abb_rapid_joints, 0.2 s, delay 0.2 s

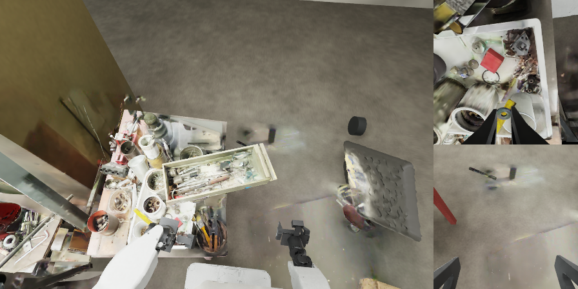R joints 18 -4 2 61 -2 12 -1, 368 -247 21, 81 -2 -59, 0 -100 4, 89. L joints -30 30 -16 -110 -74 18 62, 262 257 192, 19 7 -98, -97 16 -18, 13. Torso joints -36. Base. Head 6 59. Camera 155 64 1059, 51 5 -86, 10 -100 -1
T_ROB_R: MoveAbsJ [18.2,-3.6,1.9,60.7,-2.4,11.6,-1.4], vmax, fine, tool0;
T_ROB_R: g_MoveTo 89.4;
T_ROB_L: MoveAbsJ [-29.8,30.0,-16.5,-109.6,-73.8,17.7,62.2], vmax, fine, tool0;
T_ROB_L: g_MoveTo 13.0;
Set_torso [-36.5];
Set_base [0.0,0.0,0.0];
Set_head [5.6,58.8];

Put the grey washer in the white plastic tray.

T_ROB_L: MoveAbsJ [-27.9,28.4,-16.9,-102.1,-71.7,14.9,58.5], vmax, fine, tool0;
T_ROB_L: g_MoveTo 9.3;
